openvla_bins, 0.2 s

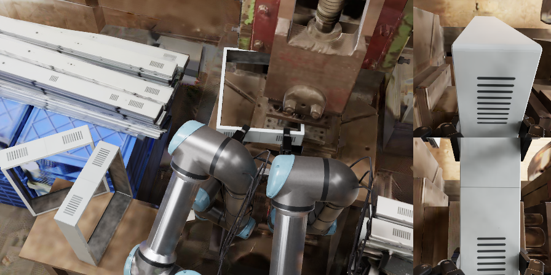R 269 -5 1761, 10 -85 51, 0 -51 -86, 72. L 137 -15 1768, 55 -71 43, -1 -52 -85, 72. Camera 1784, 0 -54 -84

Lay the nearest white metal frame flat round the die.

137 129 127 128 130 130 159 138 127 128 128 130 131 160
